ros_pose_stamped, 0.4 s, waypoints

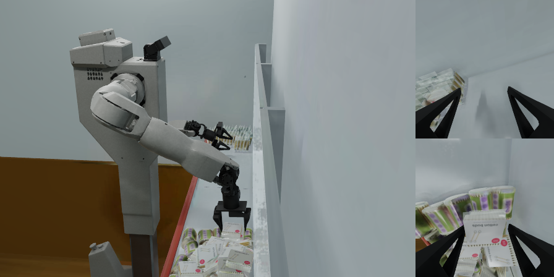R 506 -579 90, 9 1 -100, 99 -7 9, 81. L 444 255 95, 93 1 -37, -12 -94 -33, 89. Camera 547 -1812 876, -10 93 -34, 99 11 0
right_pose: {position: {x: 0.5059, y: -0.5793, z: 0.0904}, orientation: {x: 0.731, y: 0.681, z: 0.036, w: 0.030}}
right_gripper: {position: 0.0811}
left_pose: {position: {x: 0.4439, y: 0.2554, z: 0.0950}, orientation: {x: -0.814, y: 0.144, z: -0.553, w: 0.106}}
left_gripper: {position: 0.0893}

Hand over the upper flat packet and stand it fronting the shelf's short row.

right_pose: {position: {x: 0.5055, y: -0.5796, z: 0.0958}, orientation: {x: 0.729, y: 0.683, z: 0.039, w: 0.036}}
right_gripper: {position: 0.0758}
left_pose: {position: {x: 0.4441, y: 0.2532, z: 0.0960}, orientation: {x: -0.814, y: 0.144, z: -0.553, w: 0.106}}
